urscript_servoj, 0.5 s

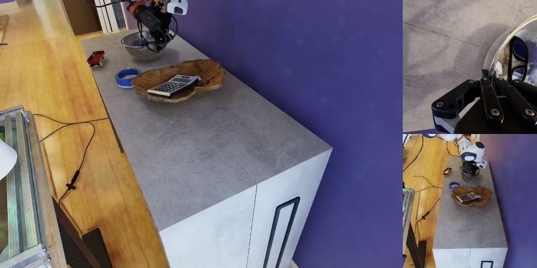R joints 32 48 -1 -92 35 144 -8, 576 416 60, -8 36 -93, -20 91 36, 8. Camera 206 -532 432, 38 67 -64, 84 -53 -6
servoj([0.5610, 0.8412, -0.0128, -1.6076, 0.6050, 2.5070, -0.1479])
rq_move(231)

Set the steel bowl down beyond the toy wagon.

servoj([0.5590, 0.8481, -0.0058, -1.6009, 0.6074, 2.5091, -0.1258])
rq_move(145)
